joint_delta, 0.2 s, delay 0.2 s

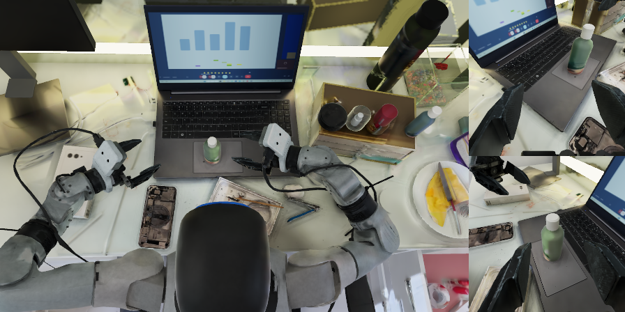R joints -31 -56 10 -30 60 41 33, 273 -35 134, 32 89 -32, 94 -35 -1, 51. L joints -53 114 -83 -22 -83 -25 -35, 263 166 114, 58 -75 -32, -79 -61 1, 67. Camera -8 10 839, 35 -4 -94, -2 -100 4

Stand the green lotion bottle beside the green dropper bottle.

R479524527508485504486499 L500500500500500500500501
